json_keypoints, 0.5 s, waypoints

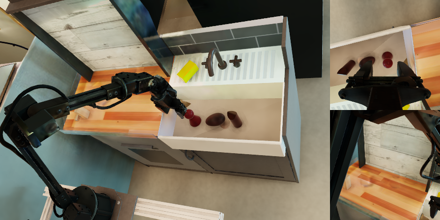R 297 -140 151, 1 -1 -100, 20 98 -1, 47. Camera 21 -500 792, 34 49 -80, 23 -87 -43
{"arm": {"points": [296.1, -139.3, 270.6, 290.2, -173.0, 150.9, 303.3, -107.6, 150.4]}}

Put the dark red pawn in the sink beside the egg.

{"done": true}
